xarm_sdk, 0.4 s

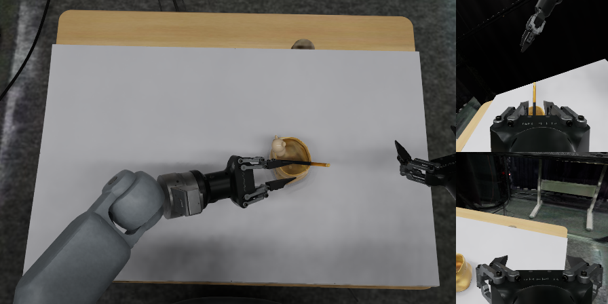R 433 -333 171, 81 22 -55, 28 -96 1, 102. L 374 -105 114, 29 -91 -31, -90 -14 -42, 27. Camera 98 3 1115, 30 1 -96, 2 -100 0
right.set_servo_cartesian([433.3, -333.3, 171.2, 178.5, -56.9, 17.3])
right.set_gripper_position(850)
left.set_servo_cartesian([374.5, -104.9, 114.4, -126.4, -58.6, -130.3])
left.set_gripper_position(224)

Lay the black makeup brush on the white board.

left.set_servo_cartesian([378.1, -112.8, 112.1, -126.3, -58.3, -130.7])
left.set_gripper_position(214)
